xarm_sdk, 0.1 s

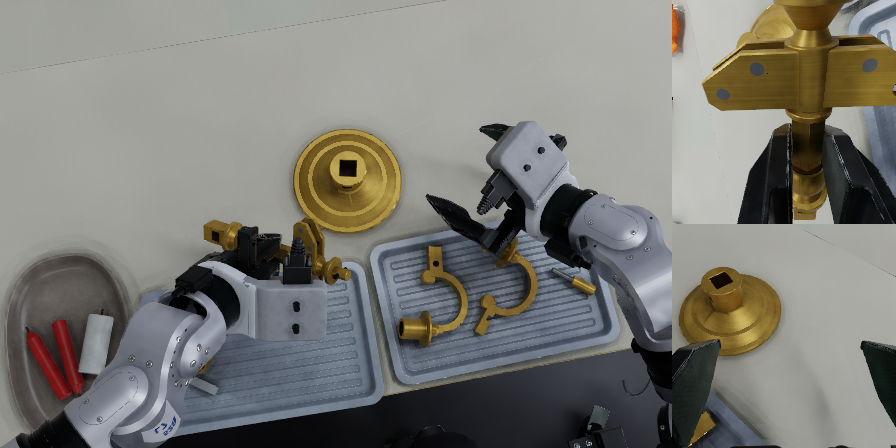R 344 -110 82, 65 57 -51, 65 -76 -2, 82. L 299 78 88, 47 -49 -73, -76 19 -62, 15. Camera 142 50 822, 22 -4 -97, -19 -98 0
right.set_servo_cartesian([344.0, -110.3, 81.6, -177.7, -59.6, 38.5])
right.set_gripper_position(850)
left.set_servo_cartesian([298.5, 77.9, 88.3, -139.9, -16.7, -117.7])
left.set_gripper_position(155)

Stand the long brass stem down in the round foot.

left.set_servo_cartesian([315.2, 72.3, 106.0, -134.0, -24.1, -111.2])
left.set_gripper_position(0)
